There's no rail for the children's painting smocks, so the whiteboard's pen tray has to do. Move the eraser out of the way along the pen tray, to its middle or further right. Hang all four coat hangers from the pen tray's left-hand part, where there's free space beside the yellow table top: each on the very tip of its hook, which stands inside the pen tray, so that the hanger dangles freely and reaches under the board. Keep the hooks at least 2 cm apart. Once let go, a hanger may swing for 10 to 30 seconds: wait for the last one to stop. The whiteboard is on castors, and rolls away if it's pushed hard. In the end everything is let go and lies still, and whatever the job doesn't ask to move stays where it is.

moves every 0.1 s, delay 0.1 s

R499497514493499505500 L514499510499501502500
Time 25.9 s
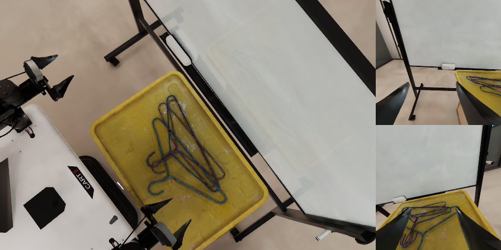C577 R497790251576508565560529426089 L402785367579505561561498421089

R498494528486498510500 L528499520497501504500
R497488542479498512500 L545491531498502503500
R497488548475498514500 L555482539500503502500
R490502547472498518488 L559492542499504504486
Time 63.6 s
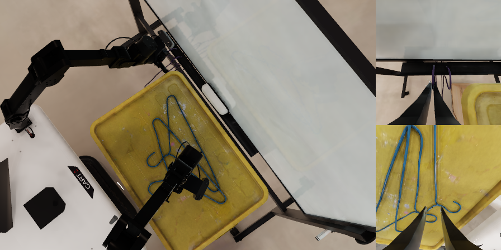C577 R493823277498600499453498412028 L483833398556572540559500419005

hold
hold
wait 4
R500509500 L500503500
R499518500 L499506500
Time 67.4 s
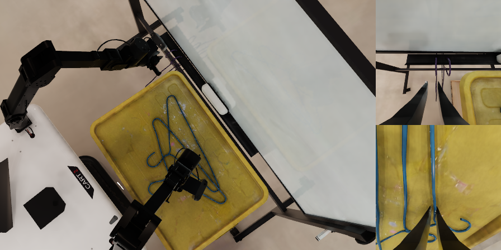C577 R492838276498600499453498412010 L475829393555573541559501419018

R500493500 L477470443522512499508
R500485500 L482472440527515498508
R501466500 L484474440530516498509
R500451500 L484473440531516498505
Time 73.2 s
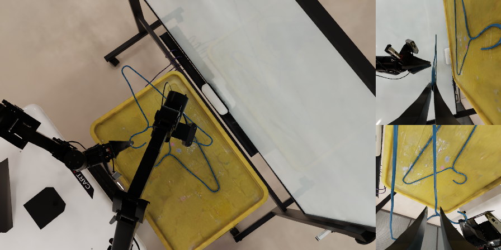C577 R481799316484598512466506406024 L455804307593510537487599507005

R549517477492527497500 L467494549474480499496
R548533483491530496500 L463495553471479500496
R545540491492531495500 L462498552471479500496
R537546500493530496500 L461500552471479500496
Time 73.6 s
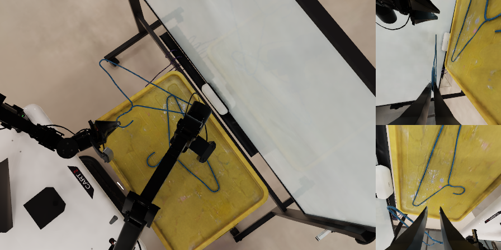C577 R499805309492599507437500423024 L443799324583522552493595471005

R532547505493529496500 L460502551471480501496
R524539506495524497500 L461502549471480502496
R518530505496519497500 L463503548470480502496
R511515503498511498500 L469504546470481501496
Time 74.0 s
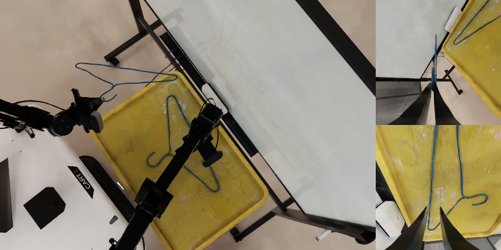C577 R509822310497600500415497447024 L430797344568542560506578437005

R505506501499505498500 L473505544470481500496
L481509540470482500496
L488512539470482500496
L502519536470482500496
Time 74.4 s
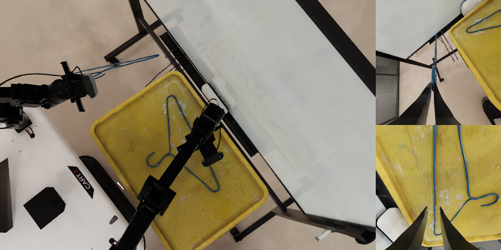C577 R511824310498600500412498453024 L421798362553564555527549417005

L512525534470482499496
L529533532472483497496
L540536532475484496496
L550534533482487494496
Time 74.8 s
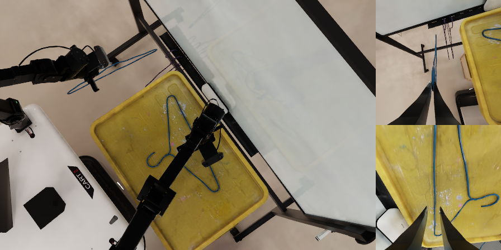C577 R511824310499600499412498453024 L428809376542582539548517414005

L553529534488489492496
L557525534496494490496
L558523534501497489496
L560521535505499488496
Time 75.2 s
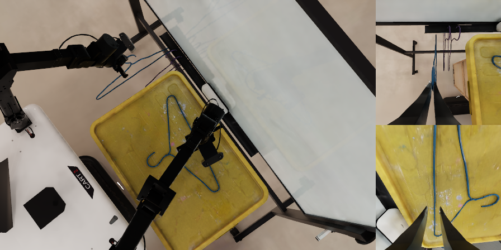C577 R511825310499600499412498453024 L449822388544583533558501419005

L561519535507499488496
L554514531507500490496
L546509527505500493496
L533504520503499497496
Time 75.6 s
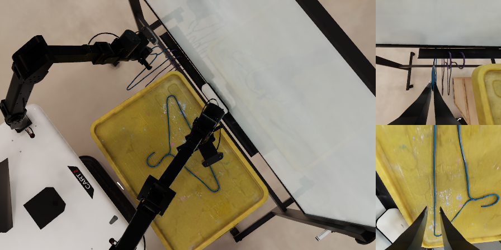C577 R511825310499600499412498453024 L468830399553575538559499419005

L523501514
L510501507
L502501502
hold
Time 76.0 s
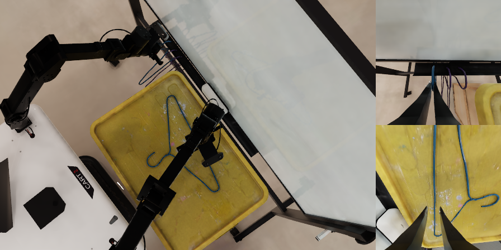C577 R511825310499600499412498453024 L478832405556572540559499419005

hold
L499499501
L499499501
hold
hold
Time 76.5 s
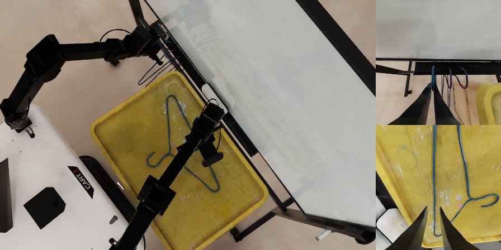C577 R511825310499600499412498453024 L478832405555573540559499420005

hold
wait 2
R500509500 L500502501
R500518500 L500505501
R501526501 L500507501500501500496
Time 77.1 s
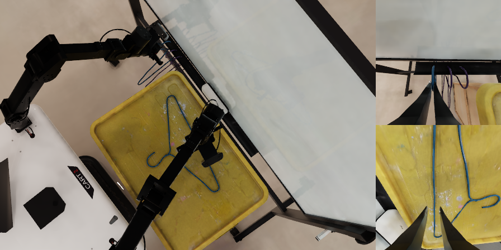C577 R511826310499600499412498453024 L478832405555573540560500420005

R502530502 L500508501
R502528502 L501506500
R501523501 L501505499
R501515500 L501503499
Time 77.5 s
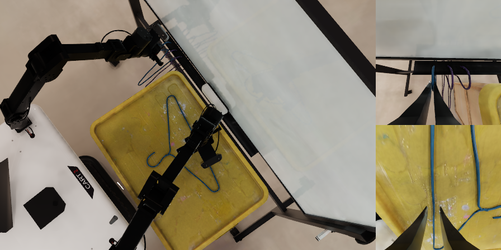C577 R511835310499600499412498453024 L478834405555573540560500420005

R501511500 L500502499
R501507499 L500502499
R501505499 L500503498
R501504498 L500502499
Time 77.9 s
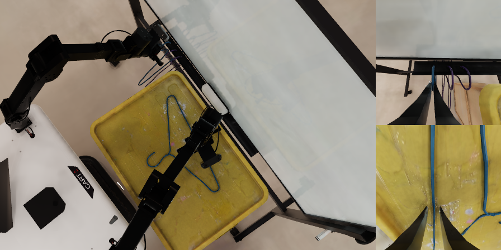C577 R511838310499600500412499453024 L478835405555573540560500420005

R501504498 L500502499
R501503499
R500503499
R500502499500500500476 L500501500500500500514
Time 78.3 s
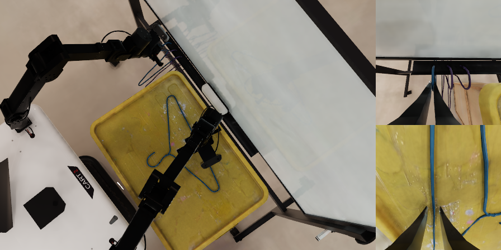C577 R511838310499600499411499453024 L478835405555573540559499419005

R500502499500500500476 L500500500500500500514
R498502498499500501489 L500500500500500500511
R496502497
R497502497
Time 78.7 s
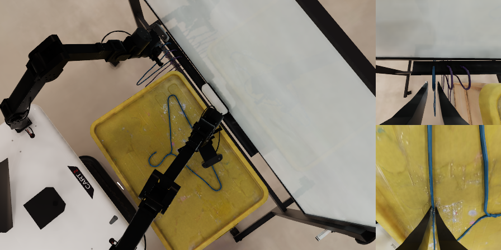C577 R512838311501600501411501454006 L478835405556573540559499419018

R497502498
R497502498
R498502499
R498501499
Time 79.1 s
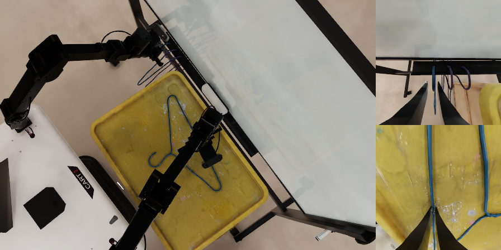C577 R512838311500600500411500454006 L478835405556573540559499419018

R498501499
hold
hold
hold
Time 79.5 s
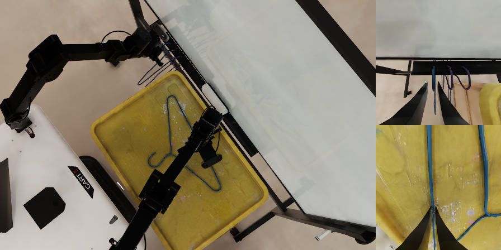C577 R512838310500600500411500454006 L478835405556573540559499419018

hold
L496496497
L492491495
L485477489
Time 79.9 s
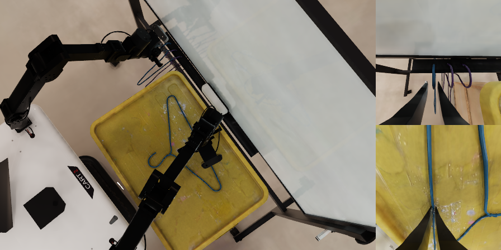C577 R512838310500600500411500454006 L476836404555574539559499419018

L481464486
L477456475500500496500
L473454465499500494500
R499493500 L476455455497499490507
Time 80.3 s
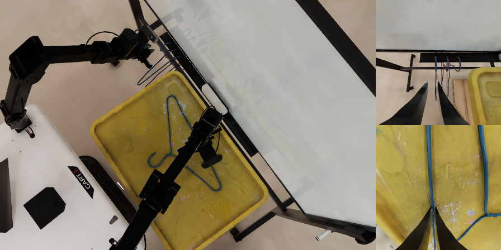C577 R512838310500600500411500454006 L467824397556573539559498419018

R499486500 L480457451496499487507
R496468502502503503496 L482457449496498486508
R497451508505506504496 L482457450496498486505
R487453513508514511496 L482458451496497485506
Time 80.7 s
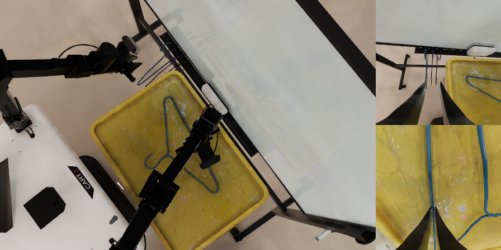C577 R509834309494600497411494455006 L458808378565567536558487419028

R478462515510520517496 L480460451495497485500
R472471516511523522496 L479461450495496486505
R472472518512524522496 L479463450495496486500
R473469520512525521496 L477466449494496487500
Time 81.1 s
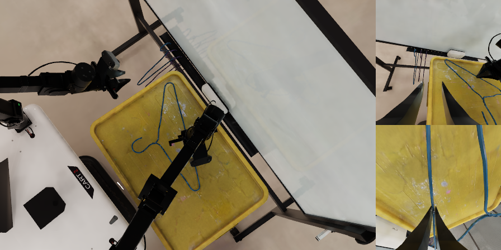C577 R501825313476597506407478472006 L451794360575557533555474421034

R474470521512525521496 L476469450494496487500
R475471522513524520496 L476471451494496487500
R477471522513523520496 L476473453494495488500
R483473521512519516496 L481478464496495490500
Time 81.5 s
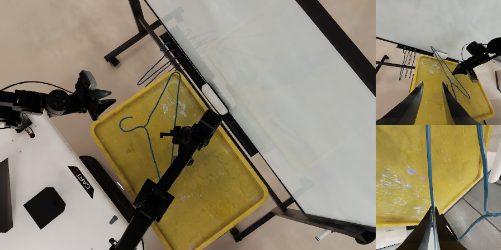C577 R488817317453584527413451500006 L442780336585544530549457424035

R486475519511515513496 L484483474497495492500
R494480515508509506496 L491492489498496496500
R501484512507504502495 L496497499499497498500
R504486509506502499495 L499499503
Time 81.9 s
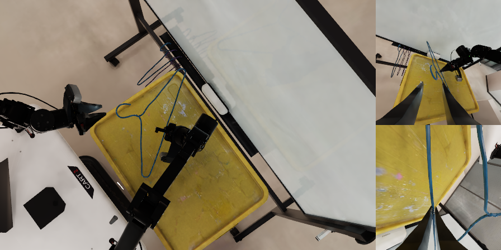C577 R482813321447575540422438511006 L437774326588538530546451426035

R504487507506501499495 L499499503
R504487507506501499495 L499499503
R505487507506501499495 L500498502
R504490506504501499495 L500498502
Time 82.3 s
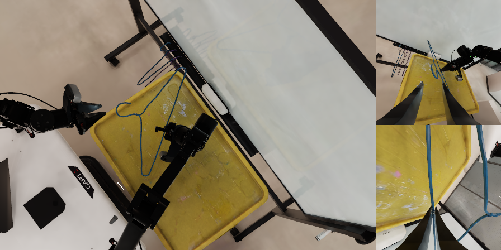C577 R482812322447574542422438510006 L437775326587538531547451427035

R502494504
R501497502
R501498501
hold
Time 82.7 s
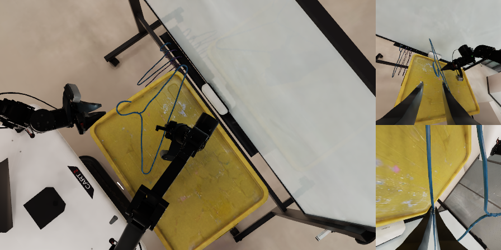C577 R483810323448573544422439509006 L437774326587537531547451427035

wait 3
L505503500494496498500
L511506500489493496500
L517509500481490494494
L521509501476487492494
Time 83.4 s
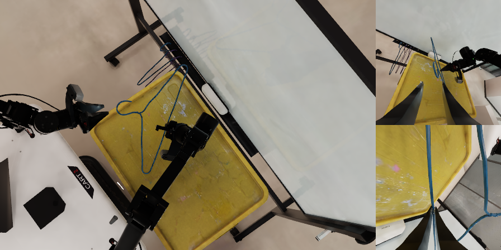C577 R483810323448573544422439509006 L439776326586538533550443435034

L521509502480490493492
L520509503486493495495
L515505502493498497495
L511503501497500498500
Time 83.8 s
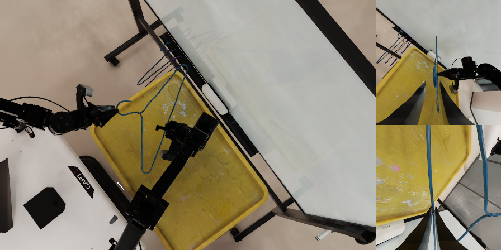C577 R483810323448573544422439509006 L447780328584540537553429455025

L506501499
L503501498
L501500498499502500477
L501500497499502500477
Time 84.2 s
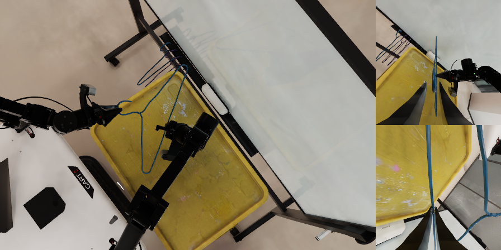C577 R483810323448573544422439509006 L449780329584539537553427456017

L501500497500502500491
L501500497
L501500498
L501500498
L501500498
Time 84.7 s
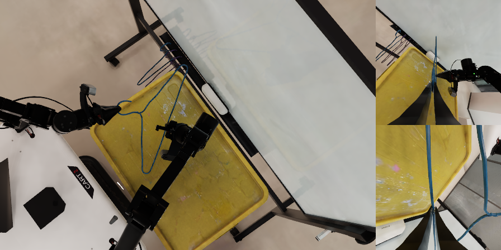C577 R483810323448573544422439509006 L449780329585539536552427456005

L500501498
hold
hold
R499500500500500500516
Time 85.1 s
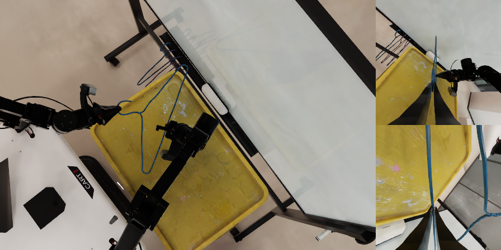C577 R483810323448573544422439509006 L449780329585539536552427456005

R499500500500500500516
R500500500500500500512
L499499503
R501502499 L499499503
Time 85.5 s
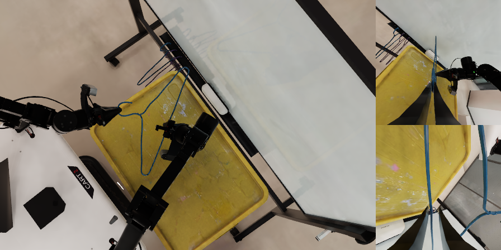C577 R483809323448573544422438509020 L449781328585539534552427455005

R501502499 L499499502
L500499502
hold
hold
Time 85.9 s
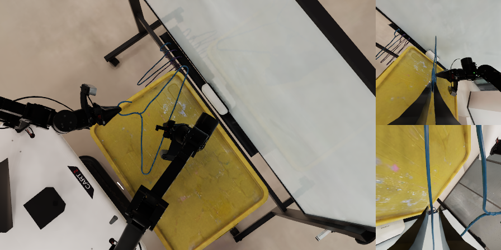C577 R483810323448573544422438509020 L449781328585539535552427456005

R505495496
R510488492
R516480483500500500510 L493498515500501504496
R519476475500499500510 L486496530501503508496
